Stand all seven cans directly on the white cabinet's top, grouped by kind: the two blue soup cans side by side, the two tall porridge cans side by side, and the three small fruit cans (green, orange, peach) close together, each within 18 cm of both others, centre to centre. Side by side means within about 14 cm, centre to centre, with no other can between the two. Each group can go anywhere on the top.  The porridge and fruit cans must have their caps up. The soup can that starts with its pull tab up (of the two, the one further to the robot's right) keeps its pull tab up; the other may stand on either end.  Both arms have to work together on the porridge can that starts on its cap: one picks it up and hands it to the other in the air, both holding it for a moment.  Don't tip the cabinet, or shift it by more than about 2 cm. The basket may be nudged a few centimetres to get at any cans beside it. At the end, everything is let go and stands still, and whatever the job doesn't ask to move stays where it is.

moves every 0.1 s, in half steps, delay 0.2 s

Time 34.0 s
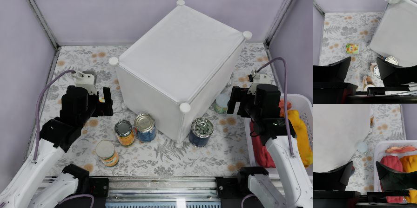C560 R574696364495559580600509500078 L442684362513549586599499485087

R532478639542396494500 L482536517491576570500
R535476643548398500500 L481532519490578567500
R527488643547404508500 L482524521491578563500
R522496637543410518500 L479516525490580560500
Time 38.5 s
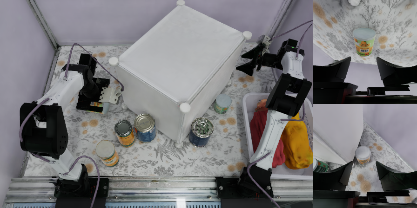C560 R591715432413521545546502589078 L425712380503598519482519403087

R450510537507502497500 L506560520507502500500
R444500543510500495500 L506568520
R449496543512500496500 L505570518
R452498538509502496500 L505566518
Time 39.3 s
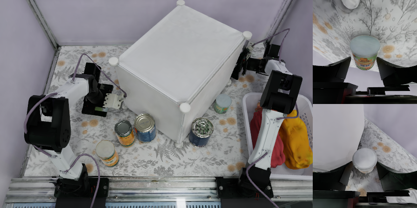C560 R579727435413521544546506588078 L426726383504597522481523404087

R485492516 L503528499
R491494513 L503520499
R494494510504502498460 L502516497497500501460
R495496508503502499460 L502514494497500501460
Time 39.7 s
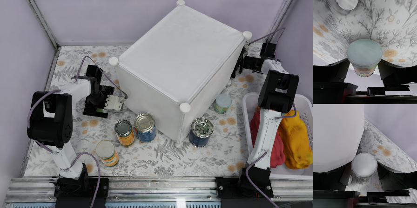C560 R575727437413521544546505589078 L426731384503598522481522404087

R496494507501502498460 L502512494497500501460
R497494505501502498460 L500510493497500501460
R499494502498500499460 L499506490494500501460
R498494499498502499460 L499504487494500501460
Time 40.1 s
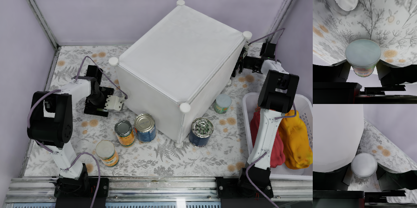C560 R575727438413521544546504589067 L426731384504598522481522404075

R498472496496502500490 L498492485494500501490
R497448493493502500490 L499480483492500502490
R498420496 L500466486494500501490
R497394501499500502490 L500452488
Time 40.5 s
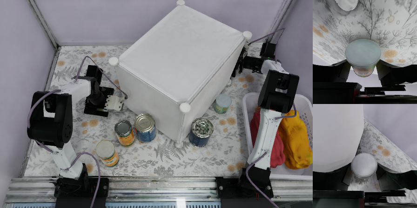C560 R575727438413521544546505589067 L426731384504598522481522404075

R500376512510498499490 L501442503502500501490
R500362519518498497490 L501434517509500501490
R499380516520498498490 L501438524514500500490
R497406512517498499490 L503442525514500500490
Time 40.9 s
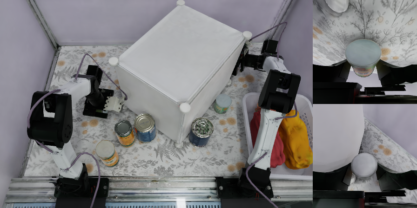C560 R576722437414524544547511587067 L426730380503599514480515403075

R496430507514496500490 L502450523514500500490
R496444507512496500490 L500454522514500500490
R496446507512496500490 L500456522514500500490
R496446510514496500490 L500456522514500500490
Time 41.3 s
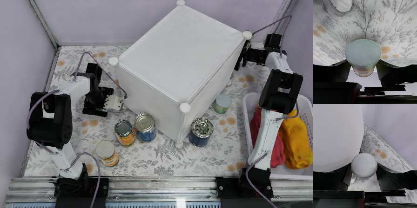C560 R576715437414524545548508587067 L426728381503599515480515403075

R496452510514496500490 L500458522513498501490
R496462507512496500490 L500470519509498501490
R494470501509496501490 L498488511
R494478498506496502490 L497502501
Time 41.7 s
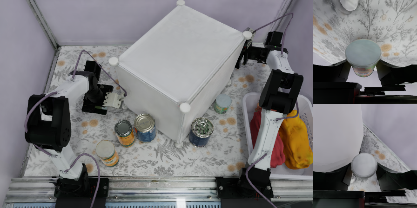C560 R576712438414523545548506588067 L426723383504598519481520404075

R492486497 L496508495
R494494498 L496508495
R497500498 L497508498
R498504499 L497508498
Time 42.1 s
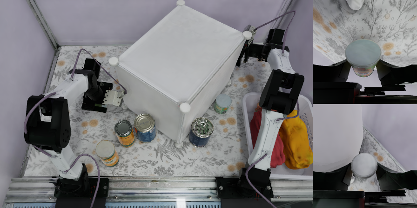C560 R576708439414522545547503588067 L426722384504598521481521404075

R500508500 L497508498
R500508500 L498508499
R502508501 L498508499
R502508501 L499508497
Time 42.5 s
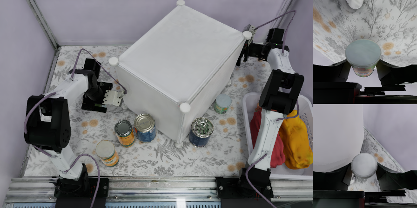C560 R575708439413521545546503589067 L426722384503598521481521404075

R502508501 L501508498
R502508501 L501508498
R500508500 L501506498
R500508500 L500504500
R500508500
R500508500
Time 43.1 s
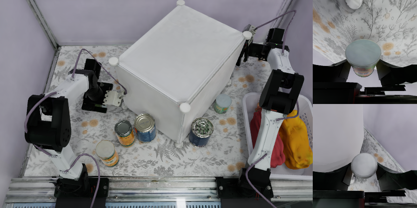C560 R575708439413521545546503589067 L426722383503598520481520404075

R500508500
R513494501501506503490
R526478504502510504490
R548456502504518505490
R568424498507526507490
R595386492511538505490
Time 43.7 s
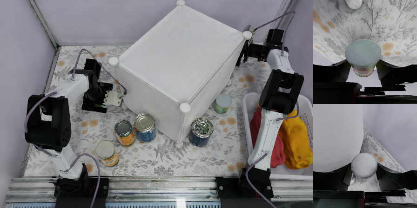C560 R575709439413521545547504588067 L426723383503598520481520404075

R617358491517548504490
R620338494517560499490
R618336494515568498490
R598332503515572498490
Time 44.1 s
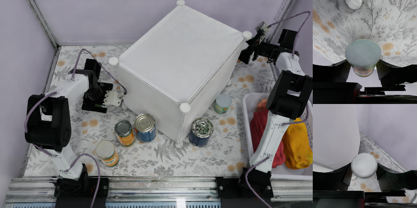C560 R586697436420516557559506581067 L426723383503598520481520404075

R585330512515572498490
R552332523513568499490
R529338528509564501490
R485346535504556500490
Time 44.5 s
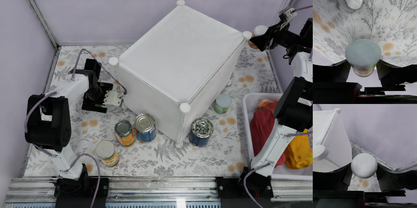C560 R597676434435513575576500565067 L426723384503598520481520404075

R444350533503548499490
R404372524498540499490
R386390515496536500490
R379416504494532501490
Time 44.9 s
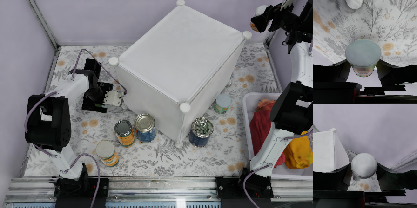C560 R591653439452512587587498549067 L426723384503598520481520404075

R381432500493532500490
R383450494494528501490
R384452495497526501490
R400468498502524501490
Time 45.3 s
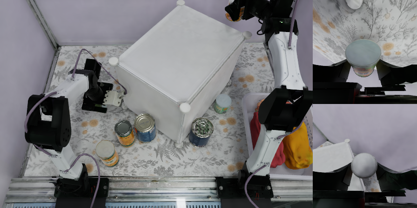C560 R564643439453517587588499548067 L426723384503598520481520404075

R416478501502522501490
R441492507503522502490
R459498512505522503490
R479506518508520503490
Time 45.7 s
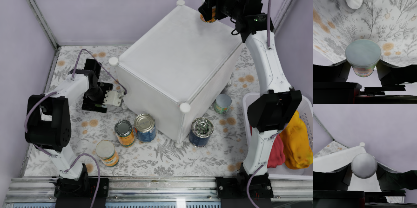C560 R540642435451522584586500550067 L426723384503598520481520404075

R492518521508520503490
R510524521508520503490
R521510518512520503490
R526492514517518504490
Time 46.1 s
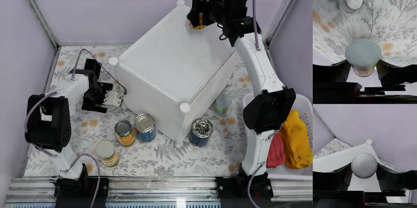C560 R532647434451526583586502551067 L426723384503598520481520404075

R526504512511518502490
R525502513508518503490
R524502515506518502490
R525500516504518500490
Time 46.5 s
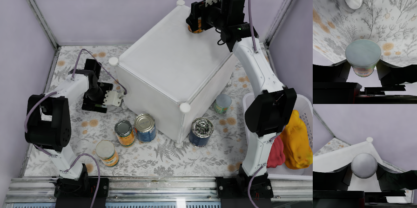C560 R531652434451525583586502550067 L426723384503598520481520404075

R525500516504518500490
R525500516504518500490
R525500516504518500490
R524500515503518499490
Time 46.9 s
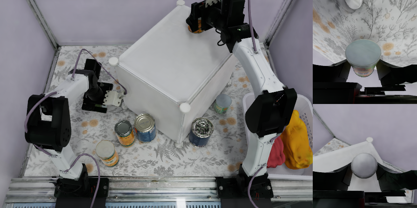C560 R531652434451525584586502550067 L426723384503598520481520404075

R522500514503516499490
R520500513501512498490
R515502510501508498490
R510504506
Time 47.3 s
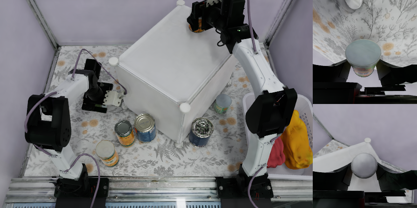C560 R533652435454523586588502547067 L426723384503598520481520404075

R505502503
hold
hold
hold
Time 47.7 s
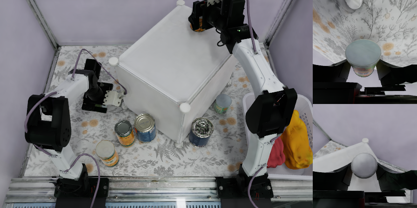C560 R534651435457523587590501543067 L426723384503598520481520404075

R497502501
R496502500
R496512500498498499490 L506486494499506494490
R496522500496498500490 L511474490496510491490
R497536498492498497490 L519446500504520474490
R500546496488498497490 L524416511514526459490
R499546494488498497520 L526376531530526438490
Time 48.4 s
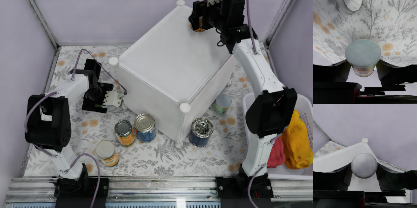C560 R534652436458523588590501543067 L426723383504598520480520404075

R500544493486498496520 L529344547544524424490
R498542492486498496520 L536324556550518414490
R501532491489498498500 L542320557551516409490
R505526477489498498500 L550320560542506408490
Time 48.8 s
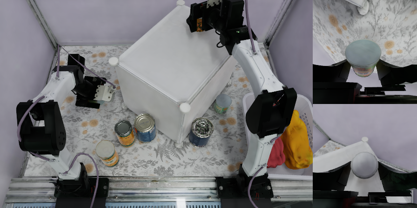C560 R534653436458523588590502543085 L425712386529592526481533407075

R511522464489496498500 L556318564533498407490
R519506436491494499500 L573312575519490410490
R526486415494492501500 L586318581508486410490
R536478383492486505500 L603326584499484416490
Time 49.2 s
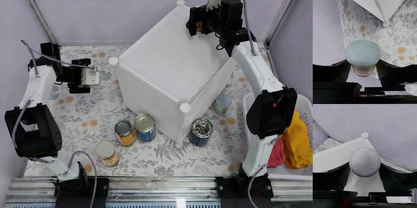C560 R535658434458527587590502543086 L426691395556570543499553415075

R538478363490482508500 L615330583494486420490
R537494341486474510500 L634326580496486429490
R536510328480470513500 L641322580500486433490
R531526321476466515500 L644328572505482439490
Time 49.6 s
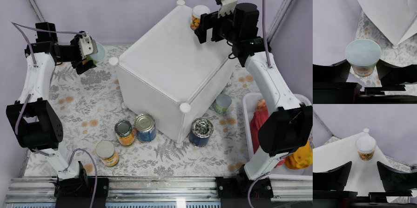C560 R541653421456526586589504545086 L433675407568553551525548416075

R528536319475464517500 L644332568508478443490
R523554323474464514500 L644342564510472447490
R521568326475466513500 L646344562513468446490
R512590339477470507500 L649348557517464444490
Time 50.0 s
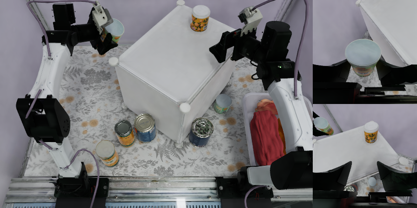C560 R550649395447525581585510552086 L455658417575538555543535417075

R506606350480474502500 L649350552520462442490
R488630367482474495500 L651360542523464438490
R480644378482476491500 L652364533525466438490
R469656392483474486500 L636378525526472441490
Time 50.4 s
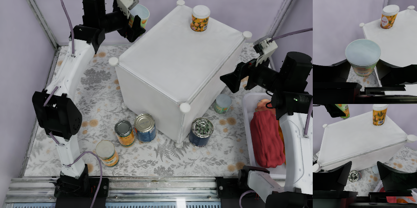C560 R556658369440526575580514559086 L483648424572525564561519423075

R465660399484474485500 L622382521529476443490
R463654413486474484500 L594394517531480448490
R462646419488474485500 L573402511532484454490
R465628432490476486500 L546412510533488459490
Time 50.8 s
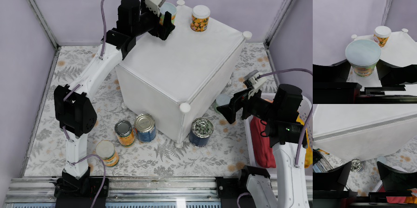C560 R555676355437532571577509564086 L505649426569517570570507429075

R470616443491478487500 L529424507533490467490
R477598454493482488500 L510438506529492473490
R479588463492484490500 L501446506526494478490
R483564470495486492500 L498448503523494482490
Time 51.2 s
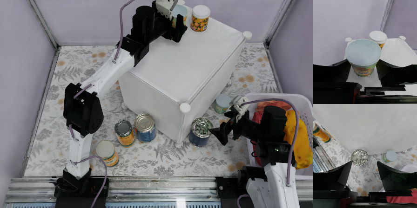C560 R549695343432537563569502573086 L516652427567509574574501433075

R485548479496488495500 L498456499520496484490
R491534485495492497500 L497470498514496490490
R493526488491494499500 L495486497506496494490
R495522490491494499500 L494498494501496498490
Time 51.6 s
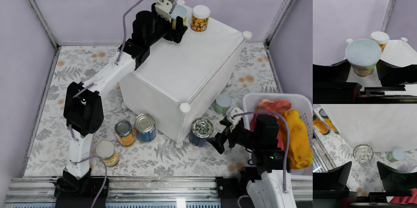C560 R547703340430539560565498576086 L516653428566502575575501434075

R495520490490496501500 L493510496497494501490
R495520490490496501500 L493510496497494501514
R495520490489496502500 L493508496494496501513
R495518490490496501500 L493508496494496501512
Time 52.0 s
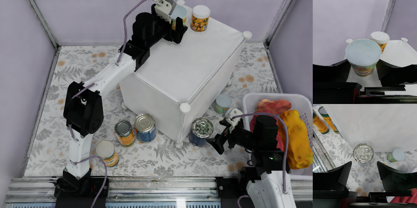C560 R547704340430538560564497577086 L516654429566501575575501434075

R494514491490496501500 L494498494
R494510491492496502500 L496492495
R495506492494496501500 L496492495
R497504493 L496490495
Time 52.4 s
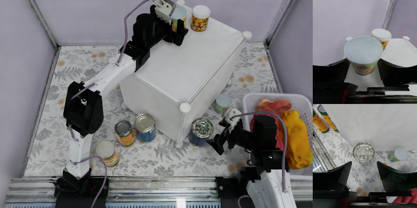C560 R546706339430540558564499577086 L516656429566503575575501434086

R499502494 L497490493
R498502496 L500486493
L500484493
L502482494
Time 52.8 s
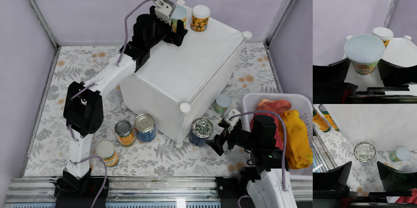C560 R546706339429541557563500578086 L515657429565504576576501435086

L500486496
L501494498
hold
hold
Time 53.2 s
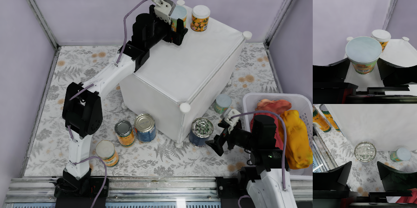C560 R546706338428541556562501578086 L515655428565503576576500435086

hold
R499498516504506500500 L492498490503500499500
R497494534511510502500 L481494478
R486500548513510501500 L459494457501496498500
R480502561518512502500 L441480441502494497500
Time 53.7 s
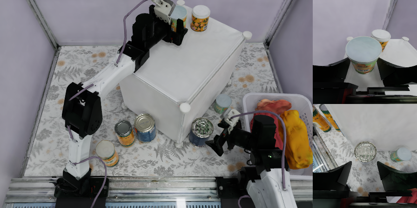C560 R546707338428541556562501578086 L515655428565503576576500435086

R472506563515510502500 L415472417497482498500
R470506562517512504500 L399472405488472500500
R470504559517512504500 L387476388478460500500
R468504553516510505500 L382490373468452501500
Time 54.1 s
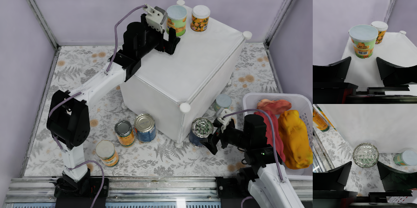C560 R541713342427542555561502579086 L505656416562508578579499438086

R469506544511508505500 L379514362460444503500
R472510537507506504500 L377538358452440505500
R479504529507506504500 L376558359451436507500
R483500523505504503500 L375574361450434508500
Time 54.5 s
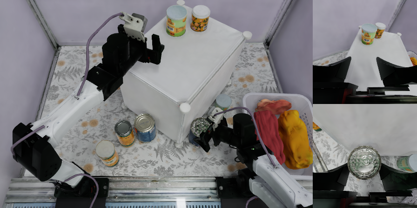C560 R536719346428543555561501579086 L489646393546513588589491455086

R489492517507506504500 L378588363452434508500
R492486516507504504500 L381596367457436508500
R494484513507504504460 L388610374462442511500
R496484510507504504460 L392620379469448516500
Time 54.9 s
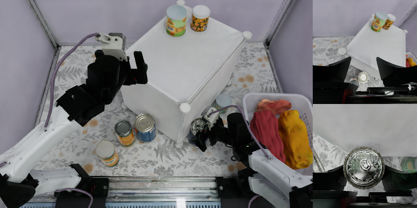C560 R535723347429545553561503579086 L476646372527525593596483477086

R497484508507504504460 L399634391475458520500
R500484507505504503460 L405638397481466523500
R502484504503504502460 L411638413487478527500
R504486500 L417630421491486530500
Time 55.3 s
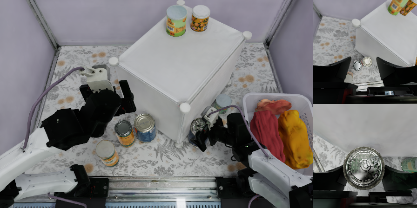C560 R534723347429545554561503579086 L463661348510540591598480498086

R504478500499504502490 L425618438495494530500
R504468500 L431606449498498529500
R501450506 L438586463502500527500
R498432511505504503490 L446572473504502527500
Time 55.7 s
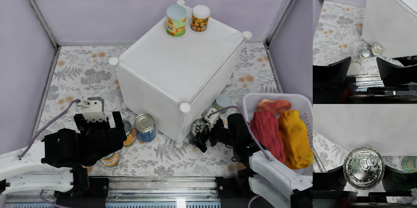C560 R535723346429546553561503579086 L456678335508547588599486498086

R494420520510504506490 L456552484507502526500
R491408530518504509490 L463538491508504524500
R490410538522504510490 L469520500509500523500
R488410542526504512490 L474508507510498518500
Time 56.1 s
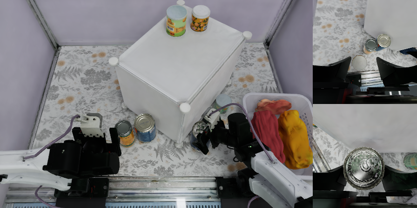C560 R536722343430551550561507579086 L450691328512550586599491492086

R487412546529504514490 L478500512510496518500
R486412548530504512490 L480500513511496519500
R484412547530504512490 L481500511511496519500
R484412547530504512490 L481500511510498521500
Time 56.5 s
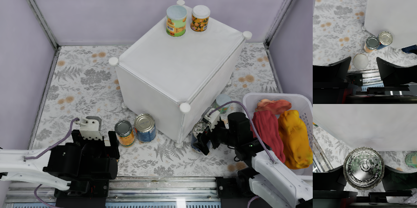C560 R536722342431553548561509579086 L449693327513551585599491491086

R487414546532504513490 L484500511510498518500
R488424542529502511490 L488498507508498514500
R490446531522502510490 L492498505504500509500
R492468521516500505490 L496500502
